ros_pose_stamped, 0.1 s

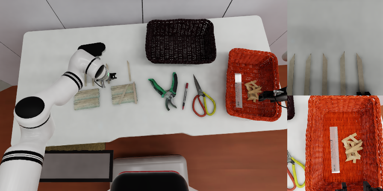R 313 -446 160, 9 -1 -100, -15 -99 0, 35. L 483 158 13, 25 2 -97, 10 -99 0, 8. Camera 146 -5 853, 28 1 -96, -5 -100 -2
right_pose: {position: {x: 0.3135, y: -0.4464, z: 0.1597}, orientation: {x: 0.996, y: -0.075, z: 0.045, w: 0.002}}
right_gripper: {position: 0.0346}
left_pose: {position: {x: 0.4827, y: 0.1578, z: 0.0126}, orientation: {x: -0.990, y: -0.051, z: -0.128, w: 0.005}}
left_gripper: {position: 0.0080}

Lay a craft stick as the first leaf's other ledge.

right_pose: {position: {x: 0.3136, y: -0.4464, z: 0.1595}, orientation: {x: 0.996, y: -0.074, z: 0.045, w: 0.002}}
right_gripper: {position: 0.0340}
left_pose: {position: {x: 0.4841, y: 0.1600, z: 0.0303}, orientation: {x: -0.990, y: -0.050, z: -0.130, w: 0.007}}
left_gripper: {position: 0.0058}
